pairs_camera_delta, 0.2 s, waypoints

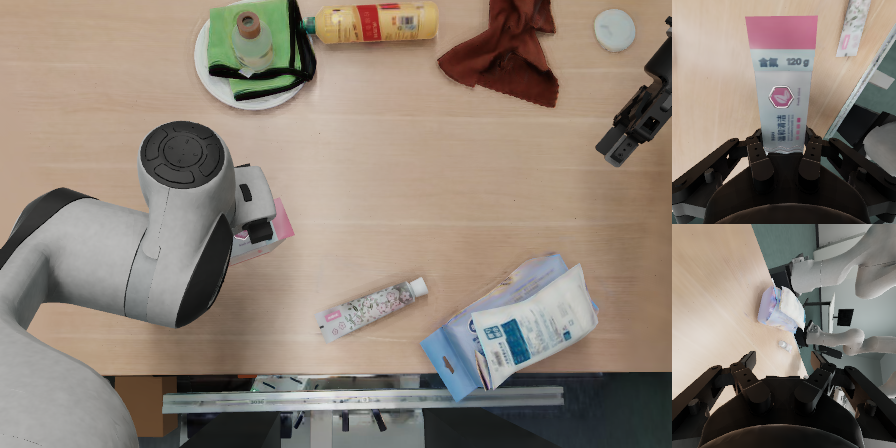R 366 -94 760, -52 77 38, -29 26 -92, 85. L -186 36 787, -17 29 94, 34 91 -22, 54. Camera 922, 2 -18 -98

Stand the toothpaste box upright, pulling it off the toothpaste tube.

R: position x=+1 y=+0 z=-1 rotation rx=+0.0 ry=-0.1 rz=+0.0 | L: position x=-22 y=-21 z=+12 rotation rx=+2.9 ry=+19.0 rz=-0.9 grip=-39
